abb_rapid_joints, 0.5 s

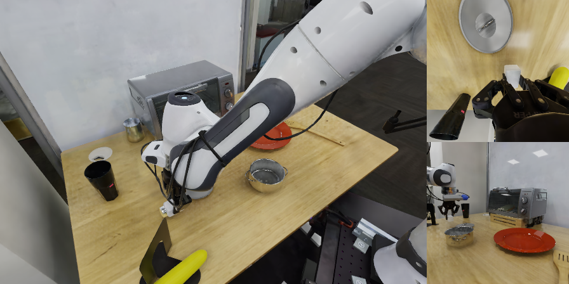R joints 8 26 6 -116 11 150 -62, 611 178 52, 9 18 -98, -91 42 -1, 36. Camera 324 431 615, 39 -65 -65, -86 -51 0
MoveAbsJ [8.3,26.2,6.2,-115.6,11.3,149.8,-62.2], vmax, fine, tool0;
g_MoveTo 36.0;

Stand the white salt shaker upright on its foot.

MoveAbsJ [8.7,31.3,5.7,-109.3,9.3,147.0,-63.6], vmax, fine, tool0;
g_MoveTo 0.3;
